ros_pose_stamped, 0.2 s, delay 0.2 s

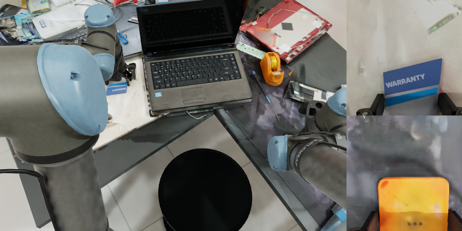R 343 -394 3, 0 0 -100, -15 -99 0, 88. L 596 186 5, 0 0 -100, 3 100 1, 72. Camera 3 -8 866, 48 0 -88, 2 -100 1
right_pose: {position: {x: 0.3434, y: -0.3942, z: 0.0034}, orientation: {x: 0.997, y: -0.077, z: 0.000, w: 0.000}}
right_gripper: {position: 0.0876}
left_pose: {position: {x: 0.5960, y: 0.1862, z: 0.0046}, orientation: {x: 0.016, y: 1.000, z: 0.002, w: 0.002}}
left_gripper: {position: 0.0722}

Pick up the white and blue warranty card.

right_pose: {position: {x: 0.3435, y: -0.3941, z: 0.0032}, orientation: {x: 0.997, y: -0.077, z: 0.000, w: 0.000}}
left_pose: {position: {x: 0.5943, y: 0.1861, z: 0.0047}, orientation: {x: 0.016, y: 1.000, z: 0.002, w: -0.002}}
left_gripper: {position: 0.0712}
